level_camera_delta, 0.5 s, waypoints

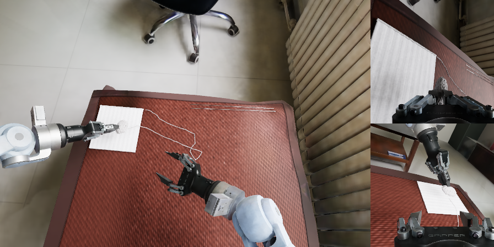R -67 680 179, -76 39 52, 37 -40 84, 65. L -226 733 317, 70 59 40, 64 -77 3, 10. Camera 801, 0 91 41, 100 0 0

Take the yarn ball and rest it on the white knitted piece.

R500498501501500500501 L481525521488467500490
